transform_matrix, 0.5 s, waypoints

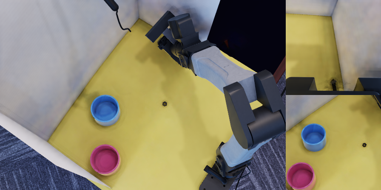R 301 -214 20, 47 -32 -82, -15 -95 29, 22. Camera 140 217 1045, 17 -23 -96, -82 -58 0
matrix: 0.872 -0.154 0.465 0.301 0.006 -0.946 -0.325 -0.214 0.490 0.286 -0.824 0.020; gripper: 0.022

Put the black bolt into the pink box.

matrix: 0.871 -0.152 0.466 0.301 0.006 -0.947 -0.320 -0.214 0.490 0.282 -0.825 0.015; gripper: 0.013
